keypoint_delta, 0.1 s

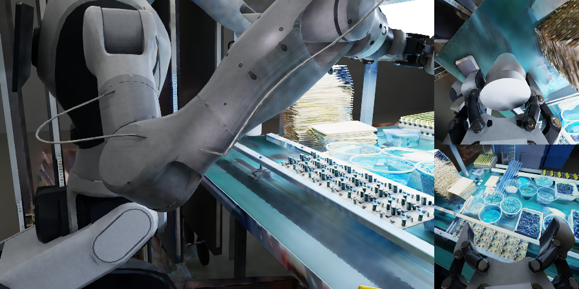R 321 8 679, 74 24 63, 65 0 -76, 126. L 129 144 1374, 8 95 30, 96 1 -27, 73. Camera 334, 0 23 97, 100 0 0

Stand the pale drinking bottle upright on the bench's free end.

L505514511460497524535498494
